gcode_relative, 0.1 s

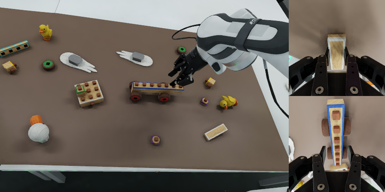R 468 -210 123, -4 43 -90, -100 -2 4, 47. L 276 495 21, -28 -41 -87, 82 -57 0, 31. Camera 8 11 714, 52 -15 -84, -2 -99 16

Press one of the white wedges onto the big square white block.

T2 G91 G1 X0.1 Y0.0 Z2.6 A0.0 B0.0 C0.0 S0.0
